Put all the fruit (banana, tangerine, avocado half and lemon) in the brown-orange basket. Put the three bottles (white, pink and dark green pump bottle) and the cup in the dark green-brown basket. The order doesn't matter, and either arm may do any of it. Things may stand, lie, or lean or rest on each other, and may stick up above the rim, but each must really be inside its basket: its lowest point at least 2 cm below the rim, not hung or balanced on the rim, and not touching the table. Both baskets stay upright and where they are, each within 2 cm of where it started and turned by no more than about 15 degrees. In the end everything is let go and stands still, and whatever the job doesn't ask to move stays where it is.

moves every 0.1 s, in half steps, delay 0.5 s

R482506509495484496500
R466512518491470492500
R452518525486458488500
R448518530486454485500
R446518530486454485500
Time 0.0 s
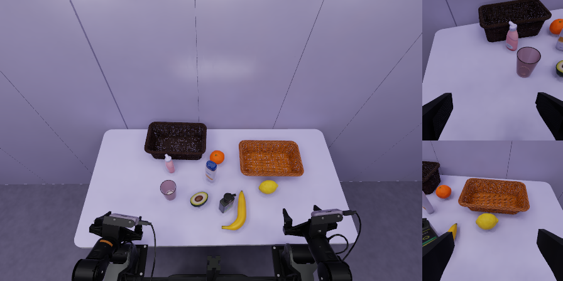C556 R577698316494549587599495510100 L427710311501561579598513489100

R443518530487454484500
R440520530487454484500
R440522530487454484500
R438522529489454482500
R436520529489454482500
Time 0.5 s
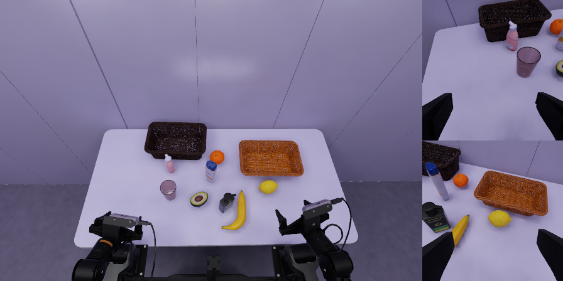C556 R571701318480555581595491529100 L427710311501561579598513489100

R434518531490456481500
R432514531490456481500
R432514531493456481500
R432516531493456478500
R427518530494456479500
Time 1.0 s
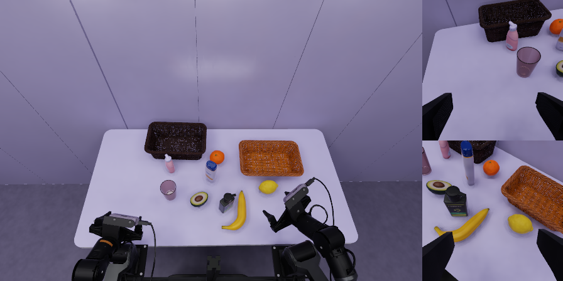C556 R558706324462568563577486562100 L427710311501561579598513489100

R424518530494456479500
R424520530494456479500
R423522529493456478500
R421524528493456478500
R421524528493456478500
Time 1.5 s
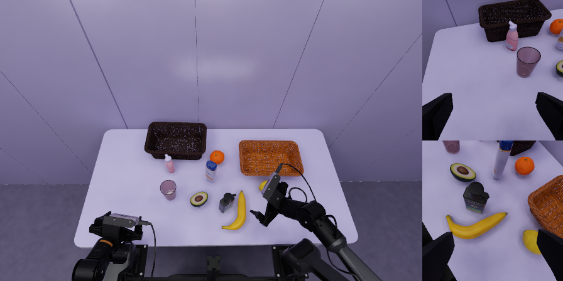C556 R546710328456578544554484582100 L427710311501561579598513489100

R424528524494454476500
R427530521494454476500
R427532521492454475500
R428534520492454475500
R429536521492454475500
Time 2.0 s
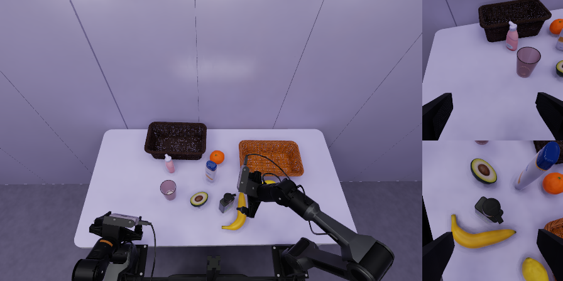C556 R529716334459588524521484596100 L427710311501561579598513489100

R432538521495454475500
R432540521495454475500
R433540519495454475500
R458530512496468483500
R468530510496472486500
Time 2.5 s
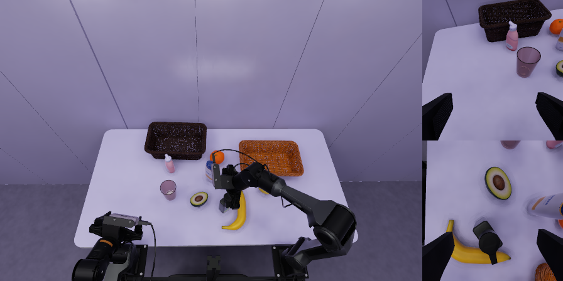C556 R513722339468594507488489599100 L427710311501561579598513489100

R471532509496474486500
R468534510497474485500
R480526504498480487500
R490526502499486492500
R496526502500490494500
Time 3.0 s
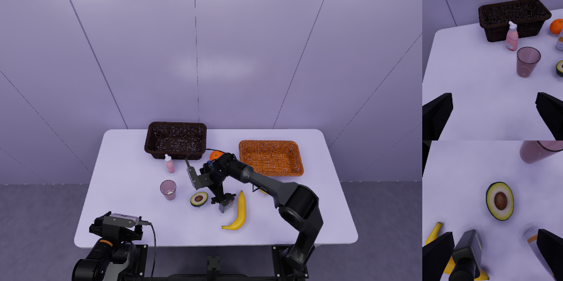C556 R499729343480598496461495592100 L427710311501561579598513489100

R496526502500492494500
R496526502500494494500
R495522503500494497500
R493520505501494498500
R492520506501494498500
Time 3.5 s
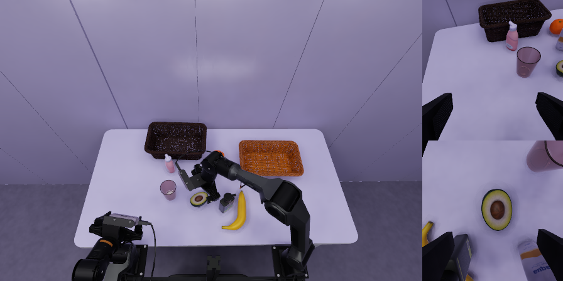C556 R494734345486599493450499586100 L427710311501561579598513489100

R492520506
R493514505
R496508505
R497504503
R497504503
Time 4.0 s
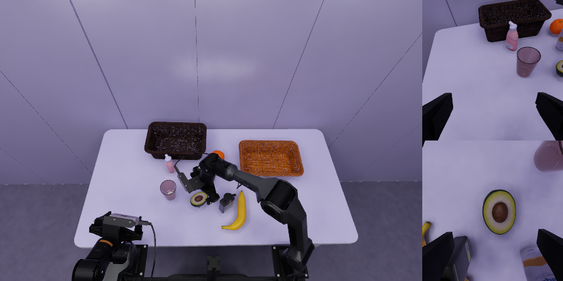C556 R493738345489599491447502585100 L427710311501561579598513489100

R497504503
R497504503
R499504504
hold
hold
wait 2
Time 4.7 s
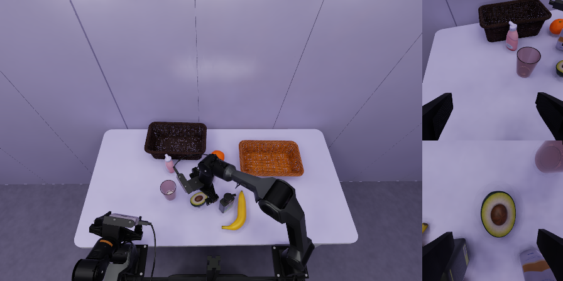C556 R493740345489599491447502585100 L427710311501561579598513489100

hold
R493524502
R487550502502498501500
R484568500
R488576495
R491572492
R495566490
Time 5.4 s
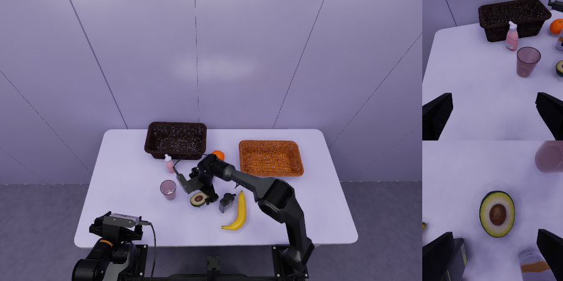C556 R492741345489599492446501584100 L427710311501561579598513489100

R495554490
R498546490
R499534492
R499526492
R501516493
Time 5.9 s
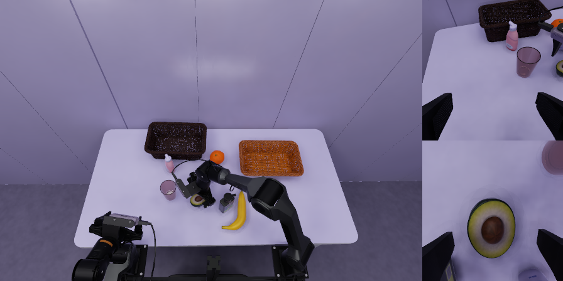C556 R490752346489599493445500583100 L427710311501561579598513489100

R502508491
R502504491497500500460
R502504491497500500460
R503504490498500499460
R503504490498502499460
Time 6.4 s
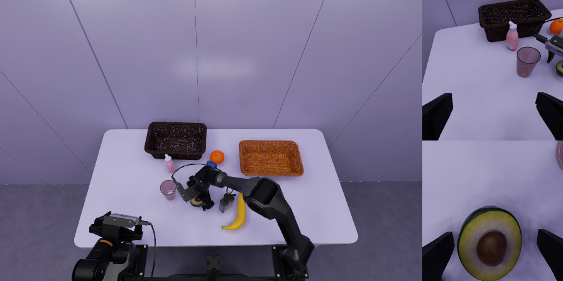C556 R489761346489599493445499583100 L427710311501561579598513489100

R504504493496502499460
R504502493497502500460
R504502493498502499460
R502502494
R504486495
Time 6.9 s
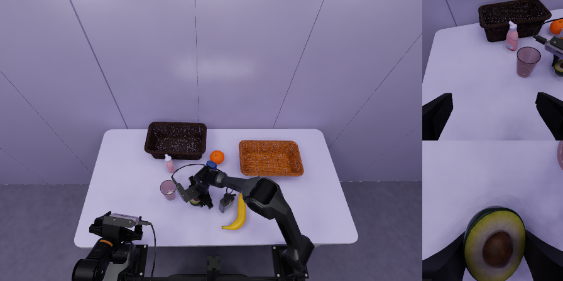C556 R489761346489599494444499583059 L427710311501561579598513489100

R504470495
R503448497
R502426501
R496436507
R494454513
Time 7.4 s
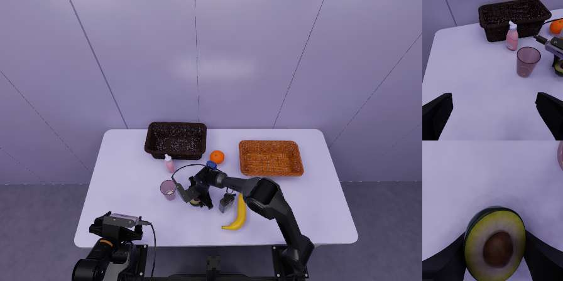C556 R489761345488599494444499583058 L427710311501561579598513489100

R494472513
R494478513
R494480513
R494480513
R495482512
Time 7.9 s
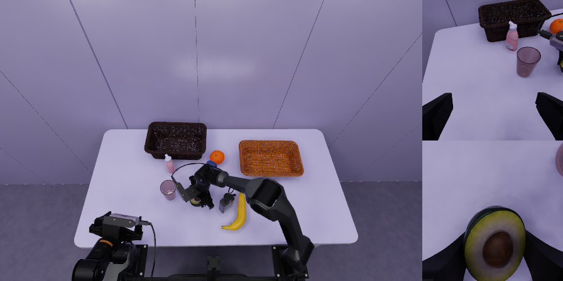C556 R490755343490599491444502583058 L427710311501561579598513489100

R498488509
R500494506500500500460
R502498504500500500460
R503500503500500500460
R502502501500500500460
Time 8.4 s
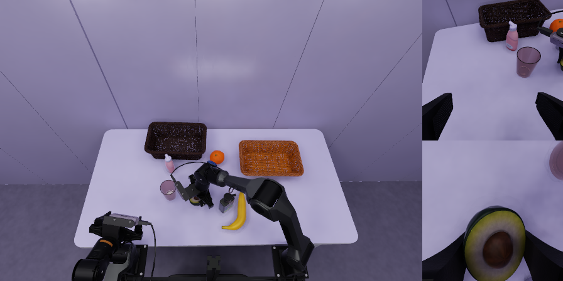C556 R489753344489599492445501583057 L427710311501561579598513489100

hold
hold
hold
R513474500500506500490 L512500505496508499468
R526448501502512501490 L524502512493516496468
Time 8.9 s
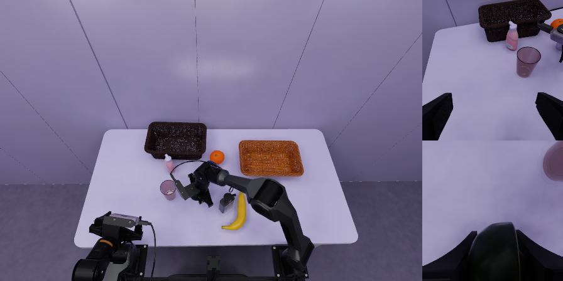C556 R488752344489599493445500583042 L427710311501561579598513489100

R531434500502516501490 L530502515490520494482
R540430503502520501490 L538498520490524494500
R546430502500522500490 L541496522489524491500
R541442501498518499490 L538494520491520492500
R544444506498520499490 L546492523489522491500
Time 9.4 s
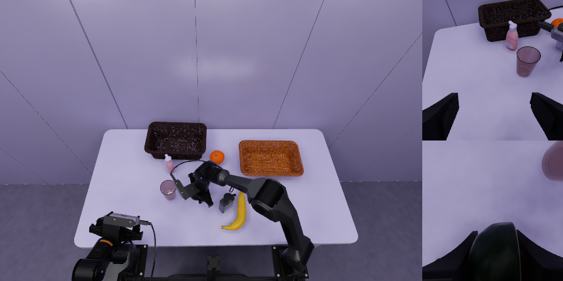C556 R489750344488599493445499584040 L427711312502562578598513487078

R549446510498520499490 L555492525488526492500
R559448517499524502490 L565490529488528492500
R566454522499524502490 L568490529488528492500
R572468527497524500490 L569490527490526494500
R572480530496524499490 L570490526488526495500
